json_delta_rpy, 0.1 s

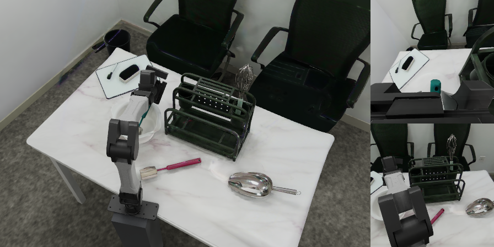R 465 41 154, 80 6 -60, -11 -96 -24, 52. Camera -473 -314 1302, 58 12 -81, 21 -98 0

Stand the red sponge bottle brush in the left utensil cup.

{"arm": {"rotation": {"roll": 0.0, "pitch": 0.0, "yaw": -0.1}, "grip": 0.67}}
